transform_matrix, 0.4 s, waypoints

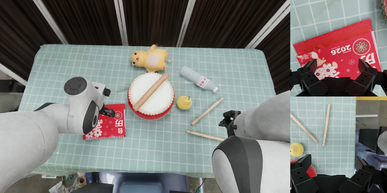R 328 -252 306, -3 -1 -100, -100 1 3, 85. L 433 223 70, 0 0 -100, -18 -98 0, 85. Camera 248 -5 844, 35 3 -93, 9 -100 0
right matrix: -0.012 -1.000 -0.026 0.328 -1.000 0.012 -0.014 -0.252 0.015 0.025 -1.000 0.306; gripper: 0.085
left matrix: 0.984 -0.177 -0.003 0.433 -0.177 -0.984 -0.001 0.223 -0.003 0.001 -1.000 0.070; gripper: 0.085

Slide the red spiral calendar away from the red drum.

left matrix: 0.984 -0.176 -0.002 0.433 -0.176 -0.984 0.000 0.223 -0.002 0.001 -1.000 0.035
